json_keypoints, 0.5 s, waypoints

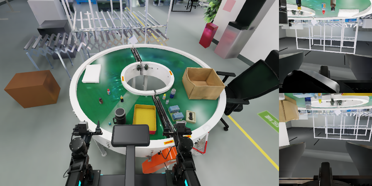R 269 -254 194, 100 2 -9, -1 100 1, 83. L 266 267 200, 100 1 -5, -1 100 -2, 82. Camera -124 -8 870, 69 -3 -72, -1 -100 3
{"right": {"points": [149.3, -255.9, 204.5, 269.5, -305.5, 192.9, 268.1, -202.6, 194.2]}, "left": {"points": [146.1, 265.6, 206.1, 265.4, 317.9, 198.8, 266.5, 215.8, 200.4]}}

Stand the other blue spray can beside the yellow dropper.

{"right": {"points": [147.2, -256.0, 205.7, 267.6, -306.2, 197.6, 266.2, -202.5, 198.1]}, "left": {"points": [146.2, 265.6, 206.0, 265.4, 318.5, 199.0, 266.5, 215.1, 200.4]}}
